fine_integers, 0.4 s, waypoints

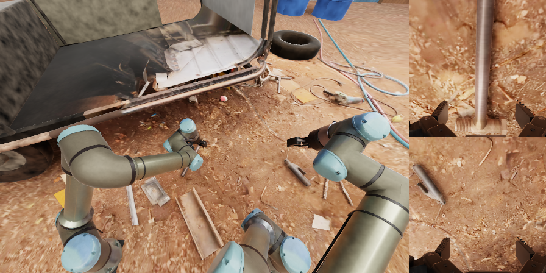R 374 -453 404, 47 4 -88, -2 100 4, 88. L 611 -8 77, 33 -14 -93, 38 92 0, 88. Camera -60 -39 972, 64 -2 -77, 1 -100 3
37440,-45264,40395,-128,26557,538,8760,61122,-805,7650,5404,27289,-1067,8760

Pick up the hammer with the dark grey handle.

37441,-45264,40396,-128,26557,538,8760,61379,-810,1731,5405,27293,-1056,8760
